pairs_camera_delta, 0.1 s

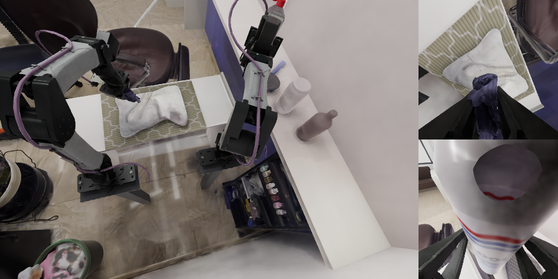R 211 -387 690, 34 -68 65, 91 40 -5, 67. L -344 -182 731, -7 27 96, 30 -91 28, 29. Camera 780, 13 -39 -91

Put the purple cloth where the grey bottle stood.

R: position x=+0 y=+0 z=+0 rotation rx=+0.1 ry=+0.0 rz=+0.0 grip=-41 | L: position x=+27 y=-14 z=+8 rotation rx=+1.6 ry=+1.5 rz=+2.5 grip=-29
